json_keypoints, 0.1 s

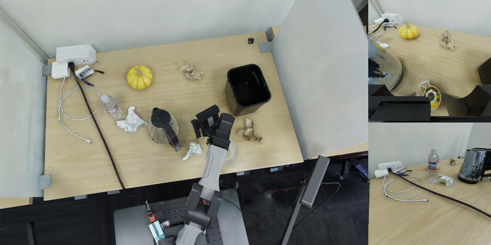R 484 -182 34, 77 28 -58, 33 -94 -2, 73. Camera 188 -35 1070, 29 -6 -95, -19 -98 1
{"arm": {"points": [391.8, -215.6, 103.5, 468.3, -138.2, 35.0, 499.0, -225.6, 33.1]}}

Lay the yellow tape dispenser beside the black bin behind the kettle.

{"arm": {"points": [391.8, -218.1, 93.2, 468.9, -141.2, 24.7, 499.0, -228.9, 22.8]}}
